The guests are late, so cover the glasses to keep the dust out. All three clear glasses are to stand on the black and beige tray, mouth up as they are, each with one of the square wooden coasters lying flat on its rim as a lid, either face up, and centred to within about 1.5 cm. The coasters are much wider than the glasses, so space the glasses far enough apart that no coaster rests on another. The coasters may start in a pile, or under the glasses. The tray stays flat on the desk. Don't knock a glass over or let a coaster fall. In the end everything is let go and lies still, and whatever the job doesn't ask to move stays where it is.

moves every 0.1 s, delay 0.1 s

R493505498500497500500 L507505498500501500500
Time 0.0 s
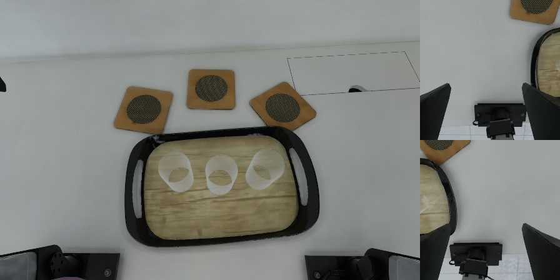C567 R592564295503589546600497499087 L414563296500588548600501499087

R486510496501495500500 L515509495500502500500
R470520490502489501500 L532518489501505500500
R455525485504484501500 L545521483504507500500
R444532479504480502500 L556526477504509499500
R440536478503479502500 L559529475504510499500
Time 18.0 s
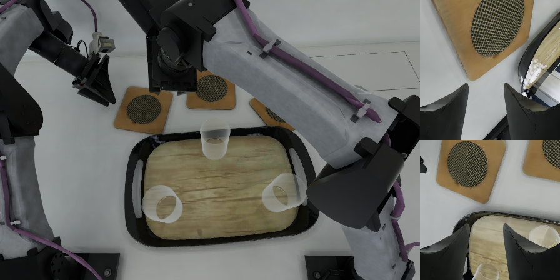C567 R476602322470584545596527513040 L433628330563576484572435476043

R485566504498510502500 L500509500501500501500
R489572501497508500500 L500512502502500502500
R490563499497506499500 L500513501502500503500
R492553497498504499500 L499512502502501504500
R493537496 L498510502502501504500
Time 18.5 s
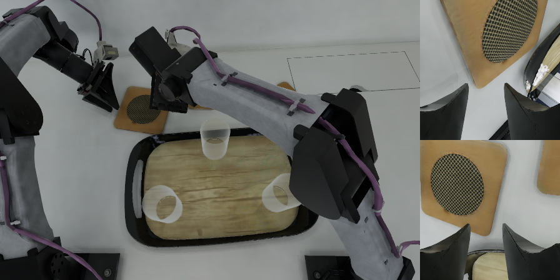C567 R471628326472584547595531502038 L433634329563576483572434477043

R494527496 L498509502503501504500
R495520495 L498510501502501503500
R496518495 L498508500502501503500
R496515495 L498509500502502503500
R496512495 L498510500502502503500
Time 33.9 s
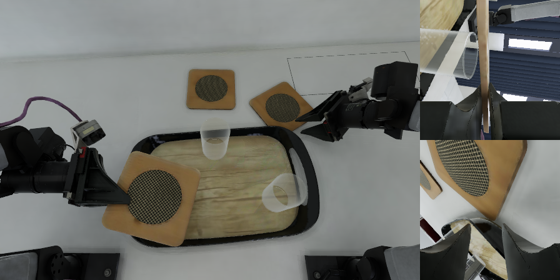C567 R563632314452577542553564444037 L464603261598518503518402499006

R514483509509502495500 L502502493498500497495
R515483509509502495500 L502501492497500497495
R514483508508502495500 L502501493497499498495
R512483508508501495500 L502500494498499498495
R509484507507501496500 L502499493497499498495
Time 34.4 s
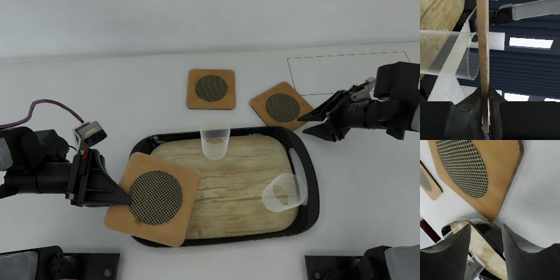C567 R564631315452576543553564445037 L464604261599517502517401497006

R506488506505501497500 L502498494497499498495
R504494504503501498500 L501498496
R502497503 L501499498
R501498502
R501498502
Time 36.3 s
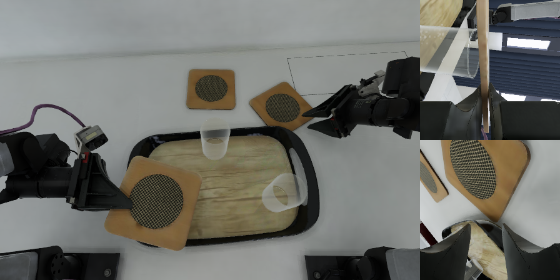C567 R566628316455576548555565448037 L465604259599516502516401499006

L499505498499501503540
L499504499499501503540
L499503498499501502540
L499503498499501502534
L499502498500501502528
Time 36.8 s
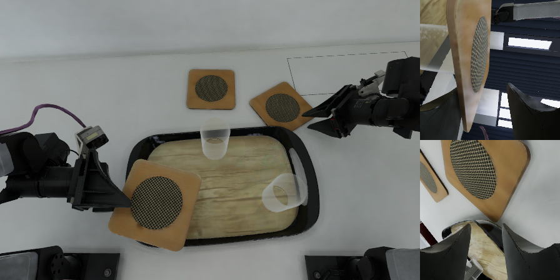C567 R566628316455576548555565448037 L464605259598518502518402500058

L499502499500501501512
hold
hold
hold
L497500505501498500500
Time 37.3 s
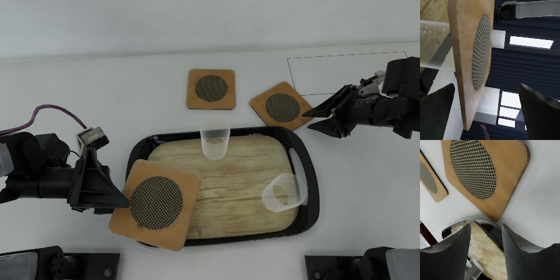C567 R566628316455576548555565448037 L464606258598519501519402500078

L494500508500495500500
L489500513500491500500
L485500518500488500500
L482500519500486500500
L481499520500485500500
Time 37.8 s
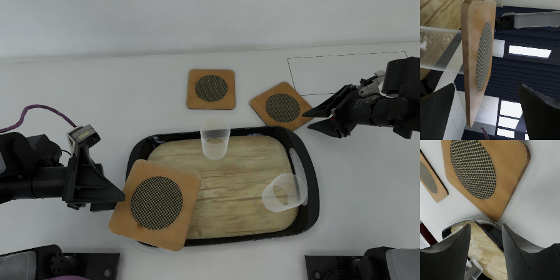C567 R566628316455576548555565448037 L461606262598519510519402502078

L480499519501485500500
L480499517500486500500
L482493515500487500500
L484487513501489500500
L487482515503492501500
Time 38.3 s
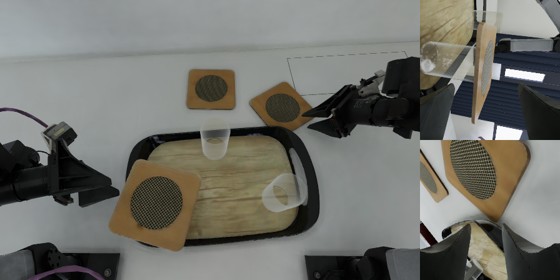C567 R566628316455576548555565448037 L454605268594519528518402507078

L489479520506495504500
L493472533511499508493
L496466542513501511493
L505461548512505512492
L513462549509506512500
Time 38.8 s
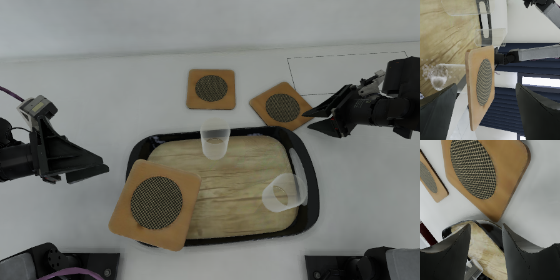C567 R566628316455576548555565448037 L451597279591524533529405488071

L527471547507506512495
L538479546506505511500
L549489543502503510500
L554494544501501511500
L557497546503500512495
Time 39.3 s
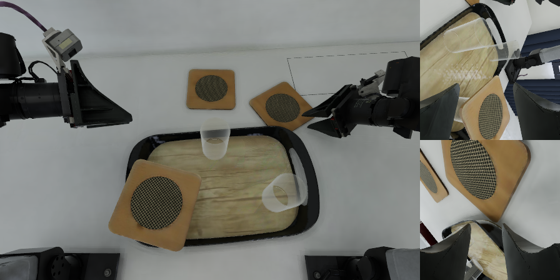C567 R566628316455576548555565448037 L466589298591533526541418461065

L557497549506499512495
L557497551510499513494
L557497552512500513500
L557498553514501513500
L556501552515502512500
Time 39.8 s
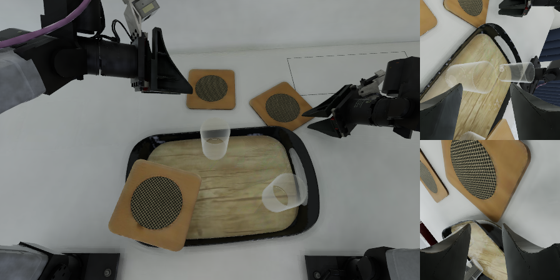C567 R566628316455576548555565448037 L492589315587545522549429449058

L554512548516502512500
L552522543516502511500
L549533538514502510495
L548540535513502509495
L548543535513502509495
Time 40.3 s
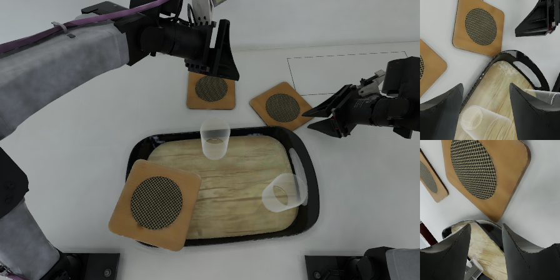C567 R566628316455575548555566448037 L515598330582553523554445436055

L549543534513502508500
R500502501 L547541532513502507500
R500504501 L543540529512501506500
R499510501 L531538524510500505500
R498516499 L522536519508500504500
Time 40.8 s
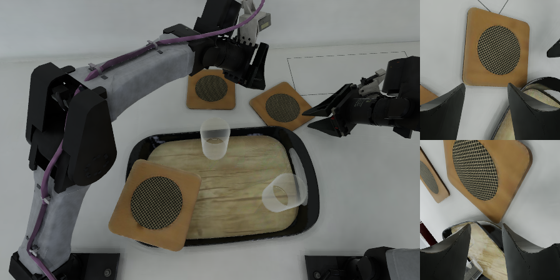C567 R566627317456575550555566449037 L535619339577559524554458427052

R497523497497501501500 L512533515507499502500
R496531492495501502500 L507531512506499500500
R496536487493501502500 L503528507504499500500
R496537484491501502500 L499535500
R496533485492500502500 L498538498498499503500
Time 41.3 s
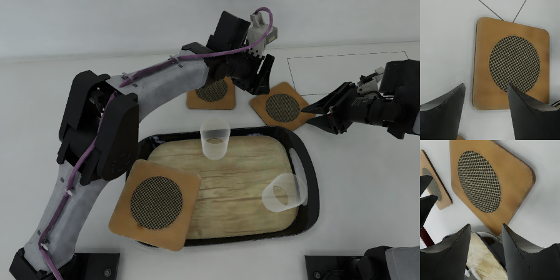C567 R567630321456572555554569453037 L539628343577557528554465424052

R496530486492500501500 L498536498498499503500
R496527485492500501500 L499528499
R496525485493500501500 L499521499
R496523485493500501500 L499516499
R496522485492500501500 L500515499
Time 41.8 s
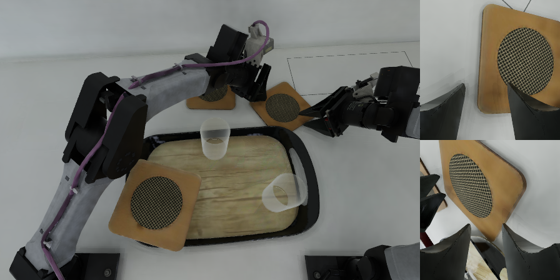C567 R567634321456572554554569452037 L539635343577558528554464424052

R496521485492500501500 L499514499
R496520486493499501500 L499514499
R496520486493499501500 L499514499
R496519486493499501500 L499514498
R497515488494500501500 L499513498
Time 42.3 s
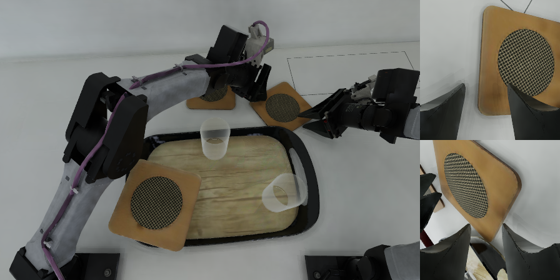C567 R567636320456573553553568450037 L539636343577557529554465424051

R497508492497500500500 L498513497
R498506494 L498513497
R498506495 L498513497498500502500
R499506495 L498512497498500502500
R499506495 L498512497498500502500
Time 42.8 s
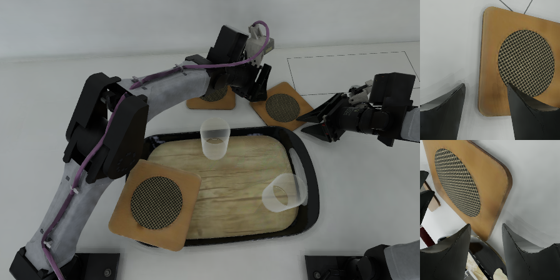C567 R566638319455573551552568449037 L540636343577557529554465424051

R499505495 L498512497
R500505496 L498512497
R500505496 L498512497498500502500
R500505496 L498512497498500502500
R500505496 L498512497498500502500
R500505496 L498512497
R500505496 L498512497
R500505496 L498512497
R500504496 L498512497
R500505496 L498512497
R500505496 L498512497498500502500
R499504498 L499510497
R499504499498499499500 L500509497498500502500
R499504501 L501507497
R498503505498499500500 L503505496
R498503506 L504505494
R497503507 L505504493
R497504506 L505505491
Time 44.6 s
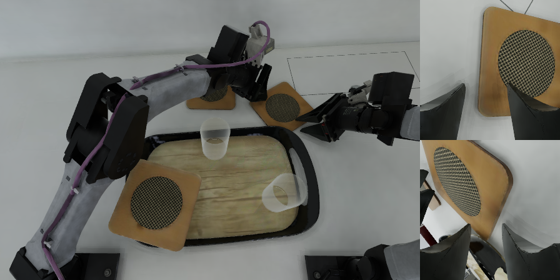C567 R565638318454573550552568448037 L540636343577557529555465424051

R498504507 L506505490
R499504508 L506505488
R500504509 L506505487497500501500
R500505509 L505505486496500501500
R501505509500501497500 L505505485496501501500
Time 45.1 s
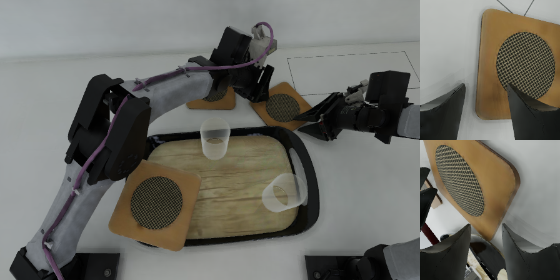C567 R564638319452573549551569448037 L541636343576557531556467424051

R501505510500501497500 L505505483496501501500
R501505510500501497500 L506505482495501501500
R502505510500501497500 L506505481495501501500
R503504509500501496500 L506504480495501500500
R503504509500501496500 L506504479494502500500
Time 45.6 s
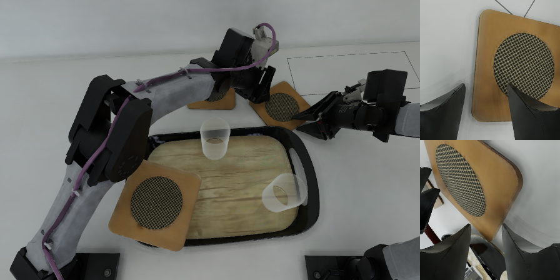C567 R563638320451573548551569448037 L541636343575557533557469424051

R504504508500501496500 L507503479493502500500
R505502509500501496500 L507503478493502500500
R506501510500500496500 L507502479493502500500
R507501512501498496500 L507502479493503500500
R509500514502496496500 L507502480493503499500
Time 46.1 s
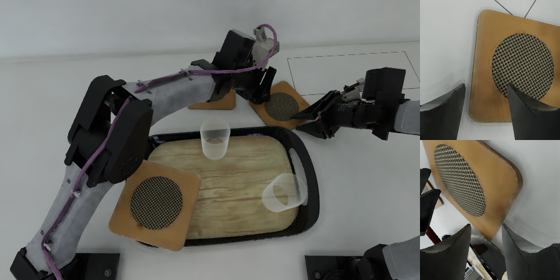C567 R562638320451574547551568447037 L542636343575557534558470424051

R511499516503493496500 L507501481493503499500
R513499517504492496500 L507501481493503499500
R516499519506491496500 L507501481493503499500
R518499521506490496500 L507500482493503499500
R519498523507490496500 L507500483493503499500
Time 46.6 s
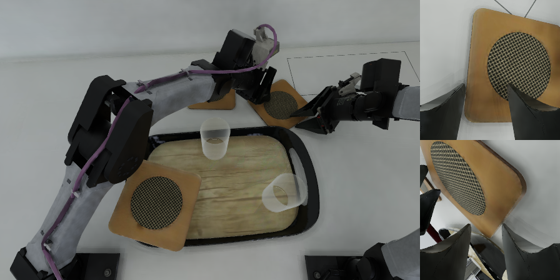C567 R562638322445574538555566449037 L542636343575557534558470424051

R521498527509490495500 L507500484493503499500
R523498530511490493500 L507499484493503499500
R524498532512490493500 L508499485494503499500
R523498532512492492500 L508499485494503498500
R522498531512493493500 L508499485494503498500
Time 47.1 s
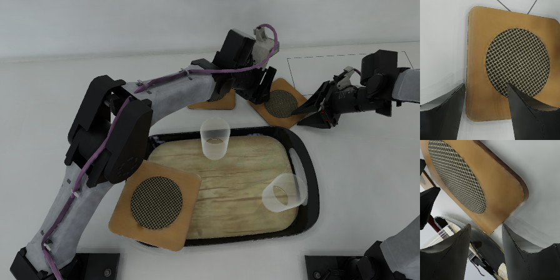C567 R563638324438573528559567455037 L541636343574558534558471424051

R520498528512495493500 L508499485494503498500
R518498525511496493500 L508499485494504498500
R516498522510497494500 L508499485494504498500
R515498521509498494500 L509499485494504498500
R515498519509499495500 L509499485494504498500
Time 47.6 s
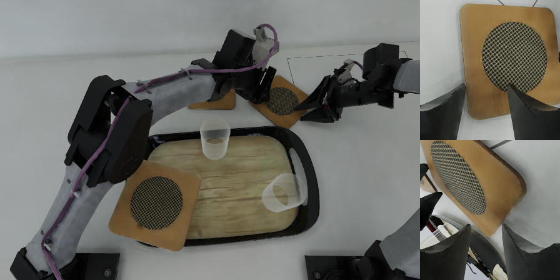C567 R566638327438574527563567461037 L541636343574558534559471425051

R514498518508500495500 L509499486494504497500
R514498518508500496500 L509499487495504497500
R514498518508500496500 L509499487496504497500
R514498518508500496500 L509499488496504497500
R514498518508501496500 L509499488496504497500
R514498518508501496500 L509499487496504497500
R514498518508501496500 L509499487496504497500
R513498518508501496500 L509499487496504497500
R514498518508501496500 L509499487496504497500
R514498517508501496500 L509499487496504497500
R513498518508501496500 L509499487496504497500
R500500500500500500500 L500500500500500500500
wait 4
R500500502501501499500 L501500499
R500501502502502499500 L502500498
R499502503503503498500 L503500497
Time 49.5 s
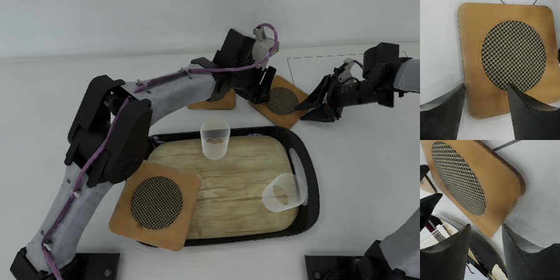C567 R566638327438574527563567462037 L541636342573559534559469425051

R498502503504503498500 L503500497
R498503504504504497500 L504500496
R497504505504504497500 L505500495
R496504505503504496500 L506501494
R496505505503503496500 L506501494
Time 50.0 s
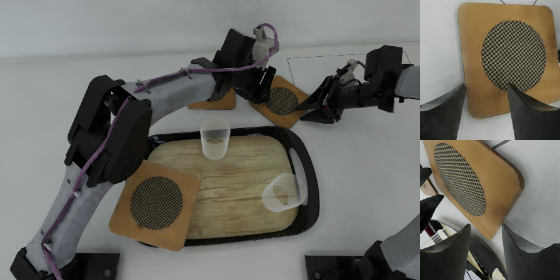C567 R566638327440573533562568462037 L541636342573559534559469426051

R495505506503502496500 L506501493
R495505506504501495500 L506501493
R495505505505500494500 L506501493
R494505505508499493500 L506502493
R494504505509498492500 L506501493
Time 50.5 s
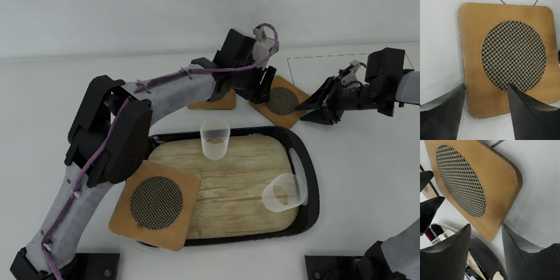C567 R566638327442573537561569461037 L541636342573559534560469426051

R493504505510498491500 L506501493
R493504505511497490500 L505501493
R493504505511497490500 L505501493
R492504505511497490500 L505501493
R492504505511496490500 L505502493
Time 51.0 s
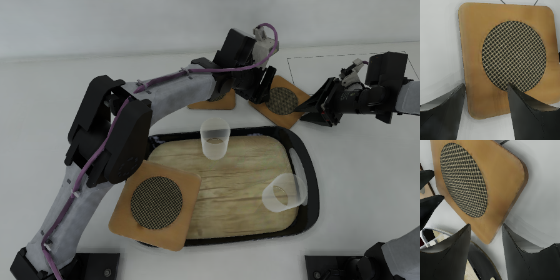C567 R566637327447572546566568469037 L541636343573559534560469426051

R492504505511496490500 L505502493
R491503504511495490500 L505502493
R491503504512495490500 L505502493
R491503504512495491500 L505502493
R491503503511495491500 L505502493
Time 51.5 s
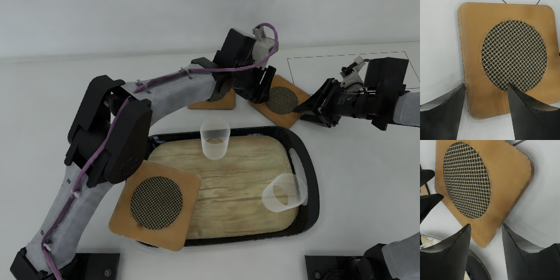C567 R565637327453570554572566478037 L541636343572560535561470426051

R490503502510495491500 L505502493
R490502502511494491500 L505502493
R490502503511495492500 L505501493
R490502502510496492500 L505501493
R490502502507501494500 L505501492
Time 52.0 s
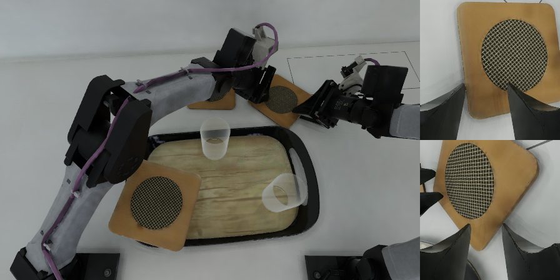C567 R565637328459566563578562487038 L541636343572560536561470427051

R490501502505505495500 L506501492499503499500
R491500503503510498500 L506502492499503499500
R492499503501514500500 L506501492499503499500
R493499504500517502500 L506501492499503499500
R494498504500519503500 L506502492499503499500
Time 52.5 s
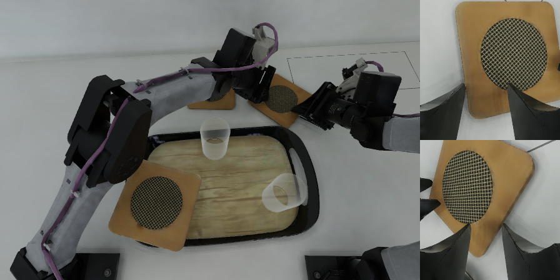C567 R565636329472564572581556481038 L540636343572560536562470427051

R494497504500519505500 L506502492499503499500
R494496504500520505500 L506502492499503499500
R494496504500518508500 L506502492499503499500
R494495504500517510500 L506502492499503499500
R495495504500513515500 L505502492499503499500
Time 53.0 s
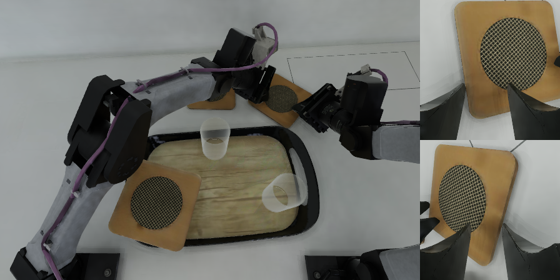C567 R566636329492564576574555462038 L540636343572560536562470427051

R496495504499509520500 L505502492499503499500
R496495504499504524500 L505502492499503499500
R496495505499501527500 L505502492499503499500
R493495505501497527500 L505502492499503499500
R490494504502495525500 L505502493499503499500
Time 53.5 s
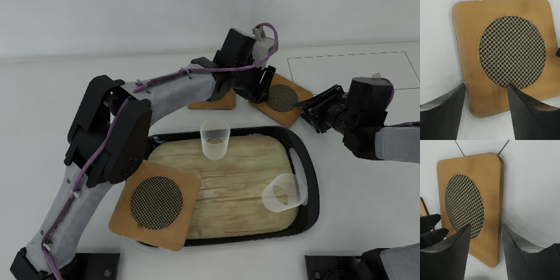C567 R568636331489563577557567453038 L541636343572560536561470427051

R487494502503493523500 L505502493
R485493501504492522500 L505501493
R485493500504491521500 L504502494
R486492499504490521500 L503502495
R488491499504491520500 L500502499
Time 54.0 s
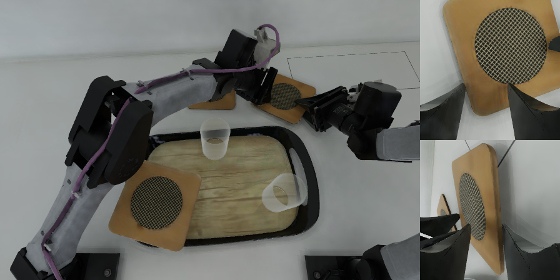C567 R567636333473554580542581460038 L542636341573559533559469426052

R490491499504491519500 L498502501
R493491499504493515500 L495502505
R495490499503494512500 L494502506
R496490499502496509500 L494502506
R498490500502497506500 L494502506
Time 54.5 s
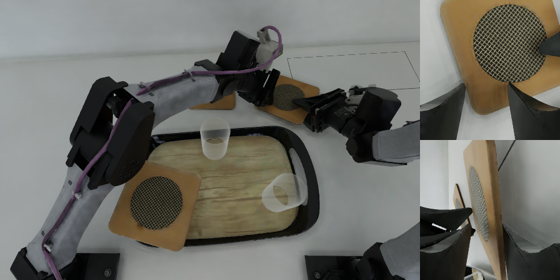C567 R564636333460545580531588466037 L543636340574559531558468425051

R500490500502498505500 L495502505
R501490501502498504500 L495502505
R501490501502498504500 L495502505
R501490502503498503500 L495502505
R503491503503499502500 L495502505
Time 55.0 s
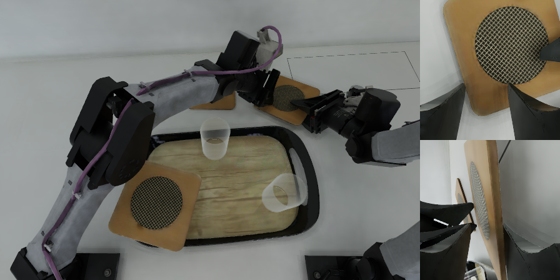C567 R562636332456544578529589466037 L543636340574559531558468425051

R503492504 L495502505
R503494504 L495502505
R502495504 L495502505
R502495504 L495502505
R501496504 L495502505
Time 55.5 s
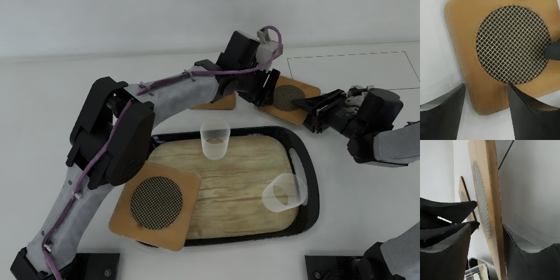C567 R562635332455543578527590467037 L543636340574559531558468425051

R501496504 L495502505
R501496504 L495502505
R501496504 L495502505
R501497503 L495502505
R501498502 L495502505
R501498501 L495502505
R501499501 L495502505
L495502505
L495502505
L495502505
L495502505
L495502505
R501499500499501499500 L495502505
R501500500497501498500 L495502505
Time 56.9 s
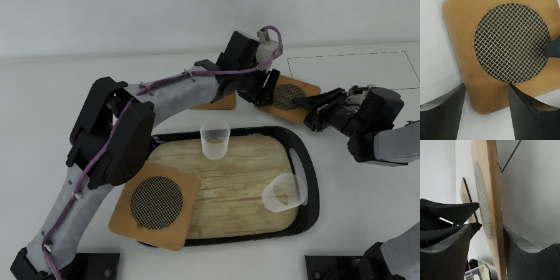C567 R563634333455542579528591468037 L543636340574559531558468425051

R502501498495501497500 L493500506
R502500498495500495500 L492497507
R502499497495499494500 L487491509
R502499497496499494500 L483485512
R502496496500499496493 L479477513
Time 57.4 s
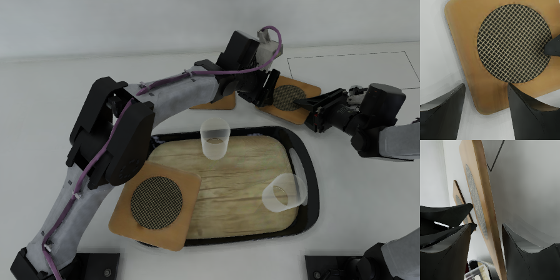C567 R564635331458551575529586458037 L543636340575559531557468425051

R502495496503498499493 L473469517
R502494493505498503482 L466460521503497500500
R502494490507497506486 L460451525505496499500
R499494485506496509483 L452445526504494499500
R496495482504494512490 L448440527504492499500
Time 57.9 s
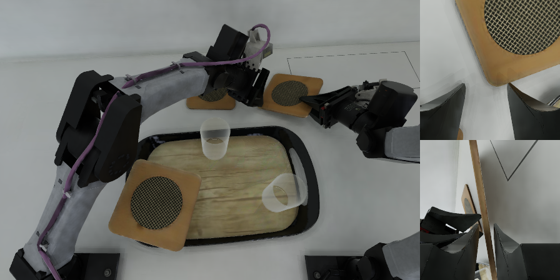C567 R567630334459542581530590468015 L534636338572565524558463427051

R494492479501492513492 L444440526499489499500
R493488478499490513500 L443441524495486498500
R492479474498488512494 L442444523491483498494
R491466472500486510494 L441447522488481498494
R490456466502484508495 L442448523487480498494
